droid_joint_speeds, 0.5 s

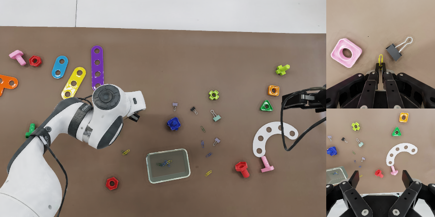R joints 4 -2 0 -96 0 93 10, 539 -356 346, -2 1 -100, -8 -100 -1, 88. L joints -25 23 -5 -111 3 134 1, 561 144 13, 0 0 -100, -48 -88 0, 8. Camera 451 16 883, 15 -3 -99, 1 -100 3

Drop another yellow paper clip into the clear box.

[0.00, 0.00, 0.00, 0.00, 0.00, 0.00, 0.00, 0.00, -0.03, -0.25, -0.03, 0.03, -0.03, -0.28, -0.04, 1.00]
